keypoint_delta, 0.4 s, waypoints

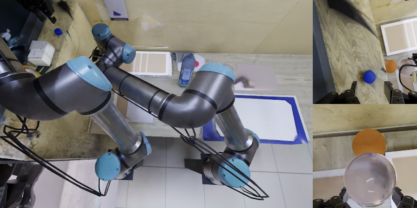R -266 746 487, -9 100 1, 14 0 99, 79. L -485 442 564, 0 100 0, 97 0 -25, 52. Camera 894, -2 94 35, 100 2 0

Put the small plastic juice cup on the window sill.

R486502504507500538493500462 L500500500495500500504500498
